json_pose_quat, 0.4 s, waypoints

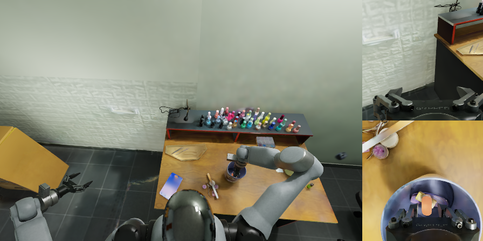R 402 -337 58, 0 0 -100, 96 -26 0, 37. L 307 589 284, 73 -39 -57, -47 -88 0, 102. Camera -69 2 1272, 62 2 -78, 0 -100 -3
{"right": {"position": [0.402, -0.337, 0.058], "rotation": [0.002, -0.794, -0.607, 0.001], "gripper": 0.037}, "left": {"position": [0.307, 0.589, 0.284], "rotation": [0.114, 0.859, -0.214, 0.450], "gripper": 0.102}}

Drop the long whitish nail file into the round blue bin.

{"right": {"position": [0.402, -0.331, 0.174], "rotation": [0.000, -0.799, -0.602, 0.000], "gripper": 0.038}}
